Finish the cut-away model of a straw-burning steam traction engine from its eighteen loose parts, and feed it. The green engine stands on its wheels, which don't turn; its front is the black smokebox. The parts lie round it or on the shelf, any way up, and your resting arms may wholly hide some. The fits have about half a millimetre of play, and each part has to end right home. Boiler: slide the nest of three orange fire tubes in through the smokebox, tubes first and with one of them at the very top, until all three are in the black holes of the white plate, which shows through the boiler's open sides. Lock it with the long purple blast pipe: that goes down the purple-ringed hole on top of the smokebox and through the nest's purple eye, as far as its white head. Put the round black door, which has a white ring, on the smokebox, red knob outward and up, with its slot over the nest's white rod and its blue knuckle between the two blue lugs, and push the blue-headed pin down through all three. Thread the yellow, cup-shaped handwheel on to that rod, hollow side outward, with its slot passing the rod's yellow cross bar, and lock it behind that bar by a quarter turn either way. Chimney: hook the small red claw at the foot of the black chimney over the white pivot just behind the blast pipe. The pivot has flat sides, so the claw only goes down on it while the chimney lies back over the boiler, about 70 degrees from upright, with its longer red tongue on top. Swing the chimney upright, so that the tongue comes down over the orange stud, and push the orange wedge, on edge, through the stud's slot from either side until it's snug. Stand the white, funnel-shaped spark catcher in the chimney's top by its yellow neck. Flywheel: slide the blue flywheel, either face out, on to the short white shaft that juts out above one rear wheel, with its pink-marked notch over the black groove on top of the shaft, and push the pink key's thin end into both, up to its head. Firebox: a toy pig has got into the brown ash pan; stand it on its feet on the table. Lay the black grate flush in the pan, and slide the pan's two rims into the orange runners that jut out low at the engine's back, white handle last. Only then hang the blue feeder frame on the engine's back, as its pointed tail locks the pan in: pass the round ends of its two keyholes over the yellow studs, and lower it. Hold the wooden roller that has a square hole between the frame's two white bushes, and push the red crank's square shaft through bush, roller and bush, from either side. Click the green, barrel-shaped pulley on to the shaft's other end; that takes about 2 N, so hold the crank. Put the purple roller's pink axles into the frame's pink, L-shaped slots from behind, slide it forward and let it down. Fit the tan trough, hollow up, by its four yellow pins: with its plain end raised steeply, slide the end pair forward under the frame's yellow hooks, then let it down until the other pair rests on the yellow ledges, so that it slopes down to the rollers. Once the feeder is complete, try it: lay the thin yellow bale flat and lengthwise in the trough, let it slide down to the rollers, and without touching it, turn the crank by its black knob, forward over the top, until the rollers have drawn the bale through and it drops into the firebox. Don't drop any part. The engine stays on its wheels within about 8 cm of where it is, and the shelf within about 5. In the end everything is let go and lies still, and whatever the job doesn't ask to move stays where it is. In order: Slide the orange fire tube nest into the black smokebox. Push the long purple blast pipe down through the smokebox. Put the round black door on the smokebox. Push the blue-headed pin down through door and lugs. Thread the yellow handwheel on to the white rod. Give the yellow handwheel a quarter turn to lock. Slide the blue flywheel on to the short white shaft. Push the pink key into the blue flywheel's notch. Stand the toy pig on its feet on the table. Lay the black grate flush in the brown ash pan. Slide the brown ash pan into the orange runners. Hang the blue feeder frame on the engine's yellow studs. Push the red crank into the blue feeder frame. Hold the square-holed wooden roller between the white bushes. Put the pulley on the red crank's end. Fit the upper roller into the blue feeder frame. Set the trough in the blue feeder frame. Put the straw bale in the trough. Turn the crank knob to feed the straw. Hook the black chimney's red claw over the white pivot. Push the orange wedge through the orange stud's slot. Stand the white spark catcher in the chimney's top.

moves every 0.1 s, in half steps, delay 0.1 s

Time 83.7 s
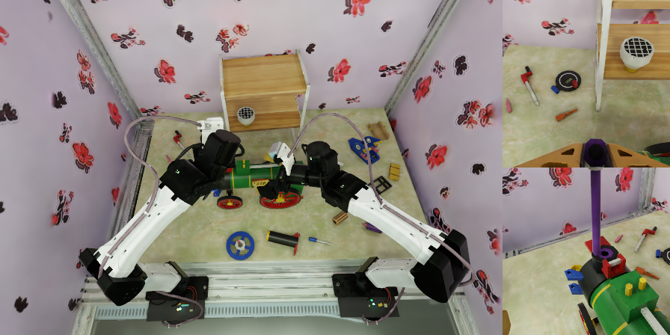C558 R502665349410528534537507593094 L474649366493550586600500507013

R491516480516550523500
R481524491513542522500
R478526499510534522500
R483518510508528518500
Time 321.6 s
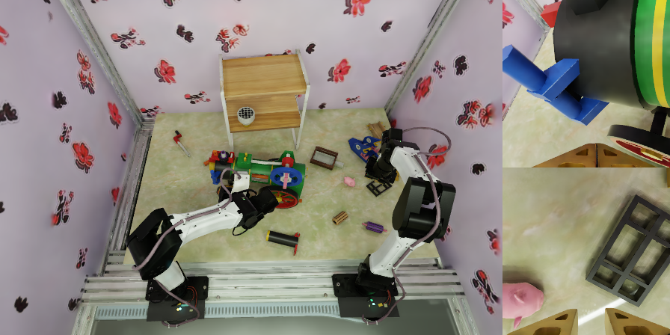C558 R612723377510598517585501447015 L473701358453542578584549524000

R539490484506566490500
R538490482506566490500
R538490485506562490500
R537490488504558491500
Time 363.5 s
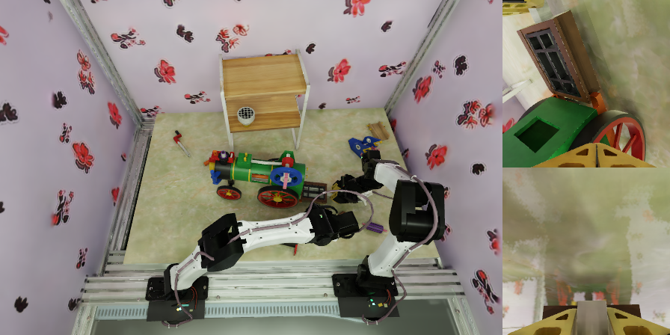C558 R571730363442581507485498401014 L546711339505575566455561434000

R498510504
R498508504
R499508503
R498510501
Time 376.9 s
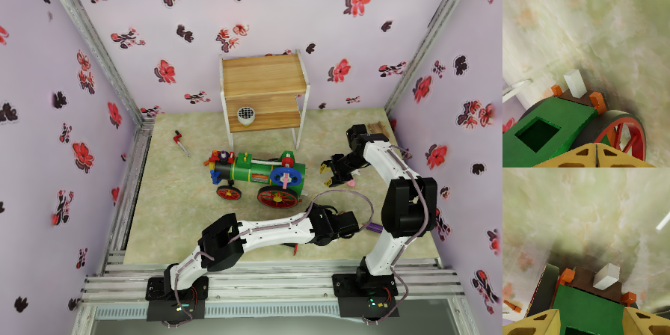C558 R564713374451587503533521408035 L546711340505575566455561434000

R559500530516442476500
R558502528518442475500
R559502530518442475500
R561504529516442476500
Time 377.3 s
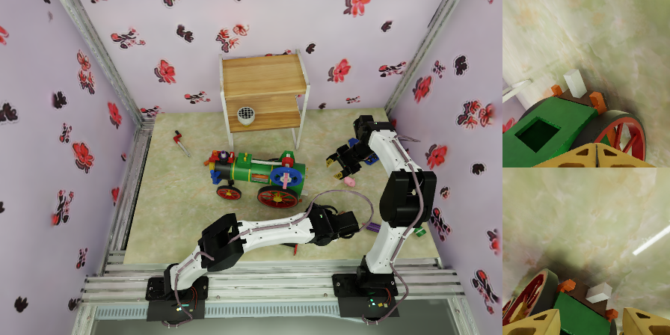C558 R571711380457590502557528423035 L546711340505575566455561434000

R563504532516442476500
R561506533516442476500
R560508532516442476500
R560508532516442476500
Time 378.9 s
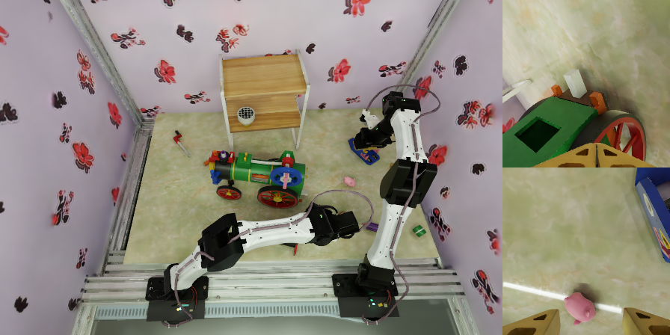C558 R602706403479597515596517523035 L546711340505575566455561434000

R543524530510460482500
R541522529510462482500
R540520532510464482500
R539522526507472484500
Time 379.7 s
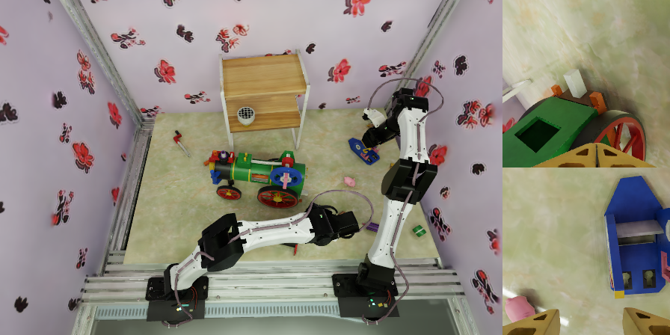C558 R610707408482596521587506550035 L546711340505575566455561434000

R529524522505488488500
R522524517501490490500
R519524517500494493500
R516524516500496493500
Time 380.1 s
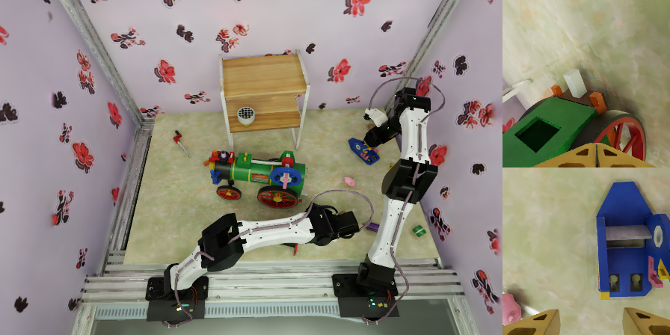C558 R612707410482596523584503554035 L546711340505575566455561434000

R513524511499498494500
R513522511499500494500
R513522511499500494500
R512522509499500494500
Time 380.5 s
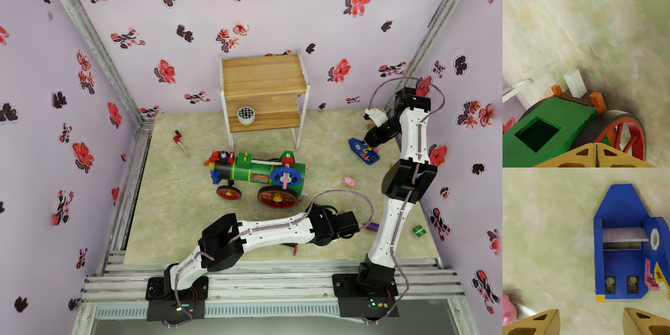C558 R612708410483596522584502555035 L546711340505575566455561434000

R511514510
R507504508
R504498507
R501494506
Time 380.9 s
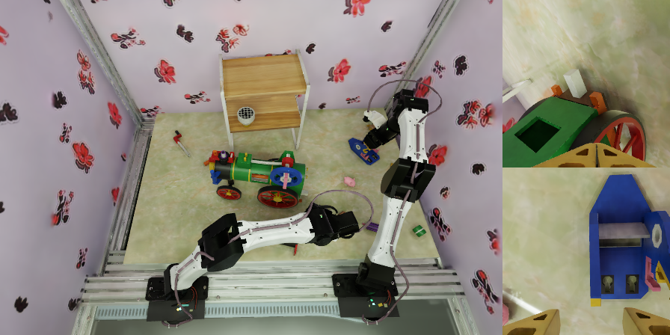C558 R613710410484597520584502555035 L546711340505575566455561434000

R500494504
R499494503
R499496503
R499496503
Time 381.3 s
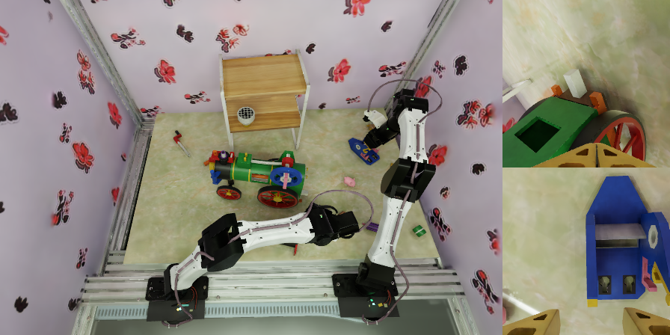C558 R613710410485597521584501555035 L546711340505575566455561434000

hold
hold
hold
hold
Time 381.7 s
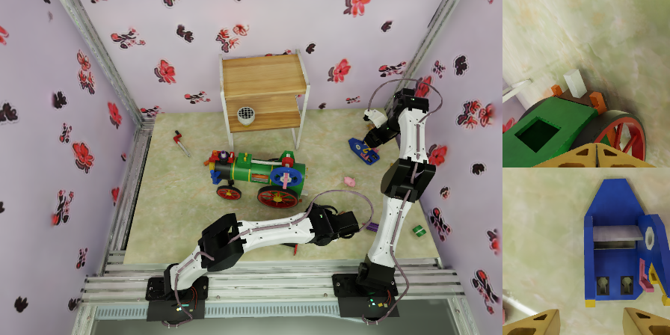C558 R614710411485596522584500555035 L546711340505575566455561434000

hold
R494520506
R488536512
R488542512497498499500
R487534505
R490522503
R488520500
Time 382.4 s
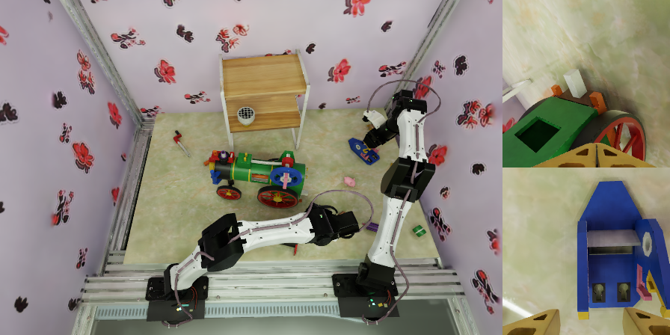C558 R614712413486596523584499555035 L546711340505575566455561434000

R489522497
R488522495
R488522495
R487528498
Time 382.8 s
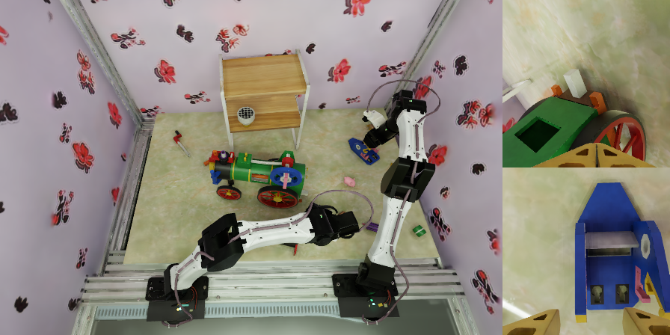C558 R614713413486596523584499555035 L546711340505575566455561434000

R488532503
R491532505
R497528506
R499520510
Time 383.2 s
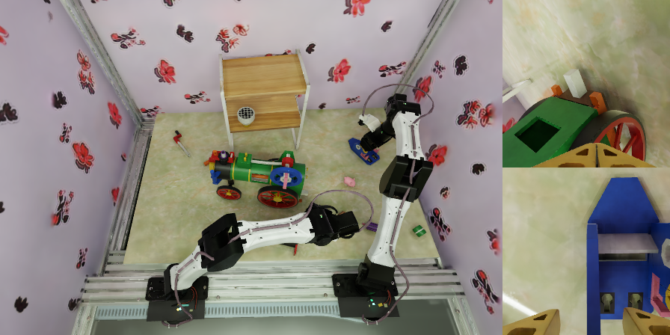C558 R612718412485597520583501556035 L546711340505575566455561434000

R500518507
R498516508
R497518506
R497514506
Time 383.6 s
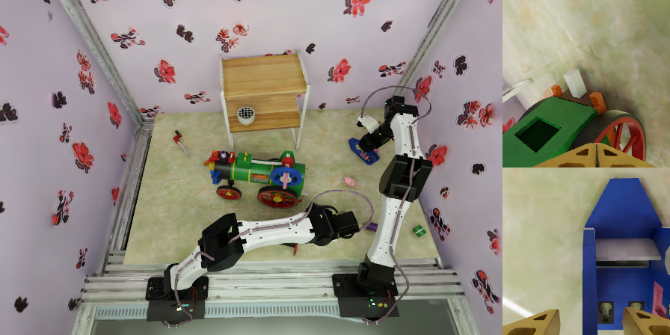C558 R612721414486597521583500556035 L546711340505575566455561434000

R497514502
R497512499
R499508498
R499506498
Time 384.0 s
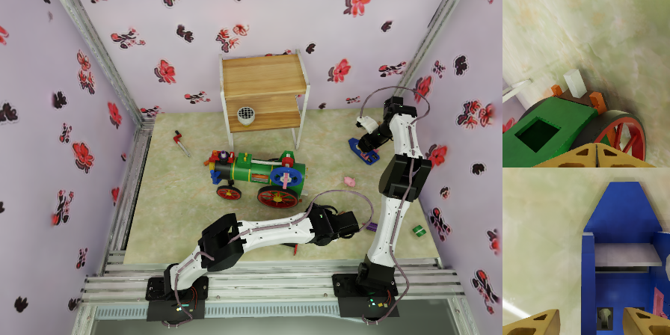C558 R612722414486597521582500557035 L546711340505575566455561434000

R499506498
R499506498
hold
R499502498500502500465
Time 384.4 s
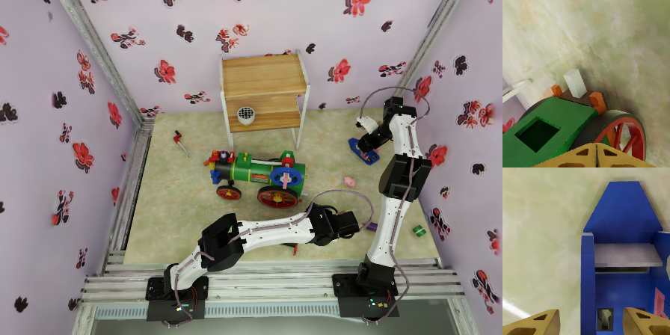C558 R612722414486597521583500556035 L546711340505575566455561434000

R499502498500502500465
R499500498500502500485
R500498500500502500493
R500498500500500500493
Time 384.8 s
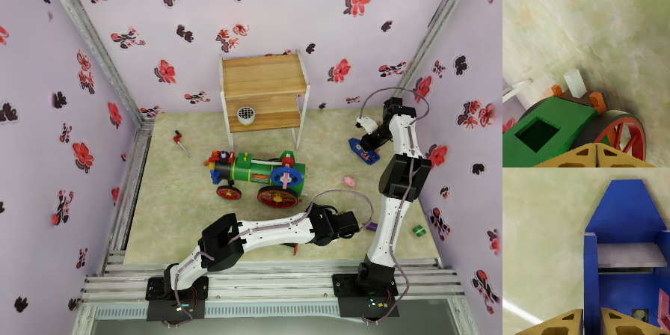C558 R612723414486597521583500555008 L546711340505575566455561434000

R500498500500500500493
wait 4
R491476484495504508493
R484456470489510516493
R475432461489520525493
R467416457491528533493
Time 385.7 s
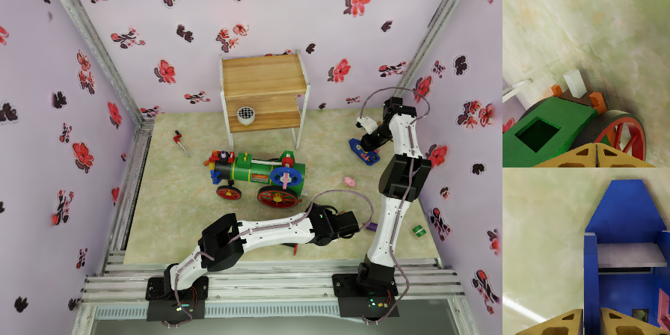C558 R611720412484597519585504552008 L546711340505575566455561434000

R456424445488534539493
R453418435488538542493
R451410424486540543493
R455406424486542543493
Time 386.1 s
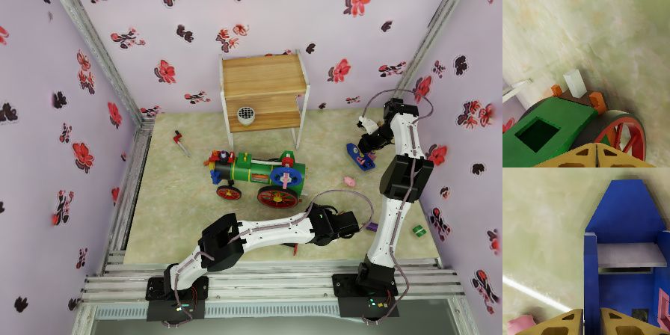C558 R604718404472595512591522536008 L546711340505575566455561434000

R456410426485544541493
R457418428483544542493
R456424429480542542493
R453424432479542543493
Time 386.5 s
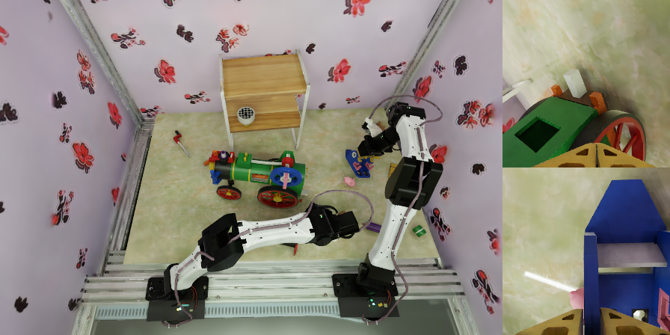C558 R599712394460591509591539514008 L546711340505575566455561434000

R455424436479542543493
R455424436476542542493
R456424438476542542493
R456426440475542540493
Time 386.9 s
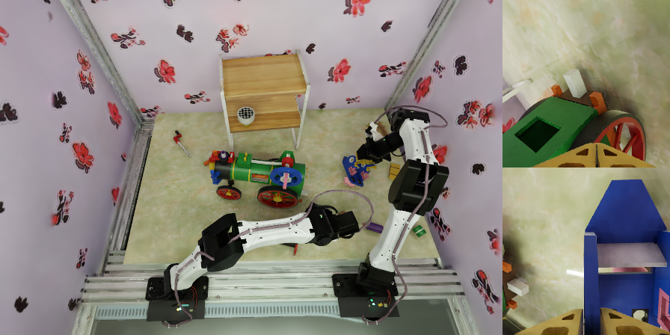C558 R594708386449586506585552490008 L546711340505575566455561434000

R455428443473542541493
R455428447473542541493
R457430451472542542493
R458430453471542541493
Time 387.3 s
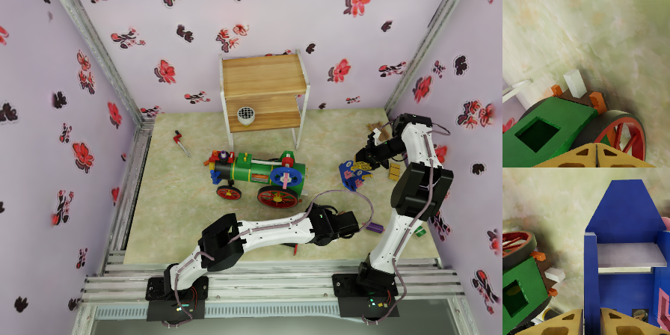C558 R589705380438579504573559467008 L546711340505575566455561434000

R460432456469542542493
R460432459469540542493
R462434462467540543493
R461436465466540541493
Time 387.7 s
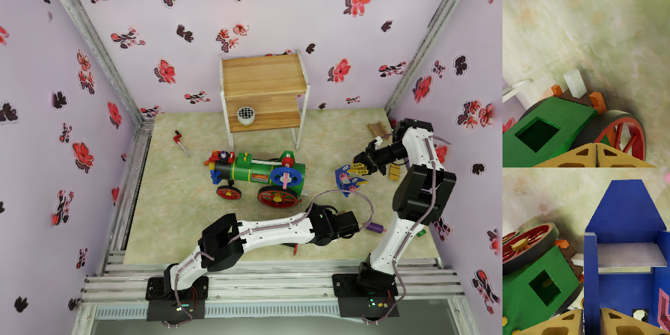C558 R584703375429570503558561445008 L546711340505575566455561434000

R463438468464540542493
R463438473464540542493
R465438476464540542493
R467440480462540541493
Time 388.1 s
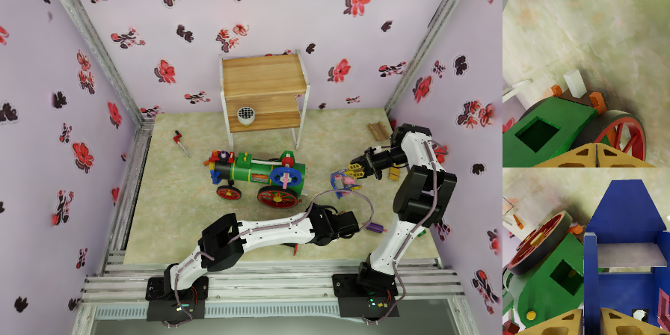C558 R580702372421561503539555426008 L546711340505575566455561434000

R468440484462538541493
R468442489463536540493
R469444490462536541493
R471446494462536541493
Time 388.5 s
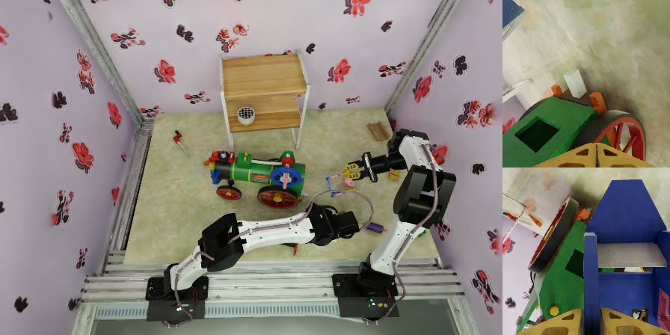C558 R577702371415553504523544413008 L546711340505575566455561434000

R473448497462536541493
R474450504464536542493
R477454511466534541493
R478456518468534540493
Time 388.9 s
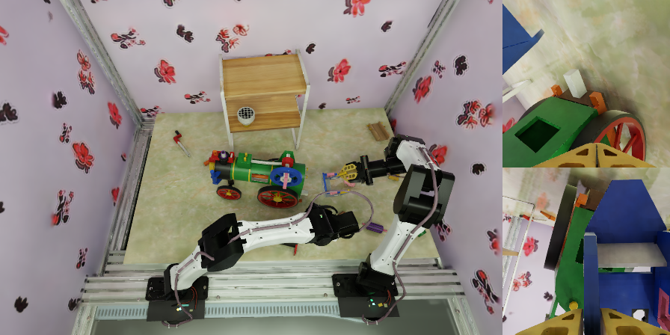C558 R573702370409541507503523403008 L546711340505575566455561434000

R472468528473532537493
R469480530478530534493
R467480531485524530493
R471470522492516526493
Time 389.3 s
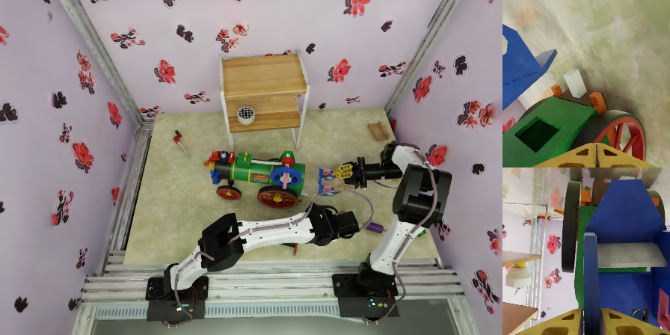C558 R570705372407534512490509401008 L546711340505575566455561434000

R475458512498512520493
R476454503499508519493
R477454497498506517493
R477454497500506516493
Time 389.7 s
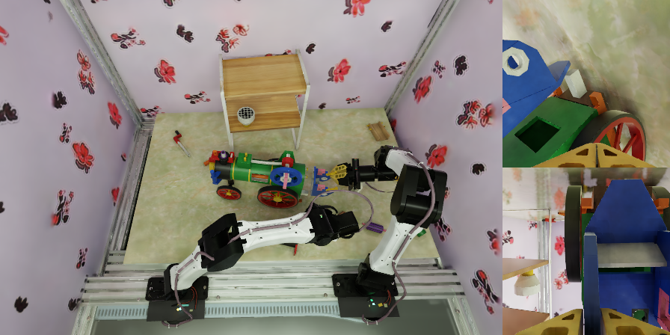C558 R566708373406532513486502401008 L546711340505575566455561434000

R479454496500506516493
R480454493500504516493
R482452497503504517493
R485452497503504517493
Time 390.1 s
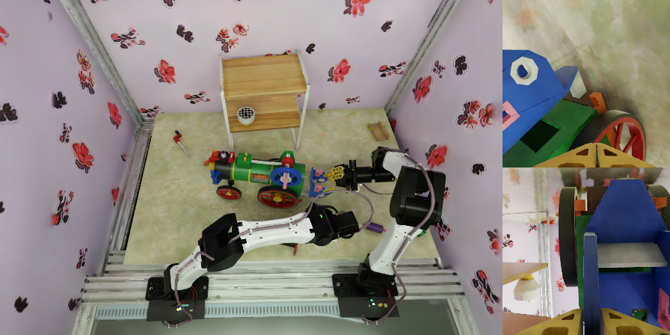C558 R565708372406532514485499401008 L546711340505575566455561434000

R484452496505502516493
R485452497505502516493
R485452497506502518493
R484452496506500518493
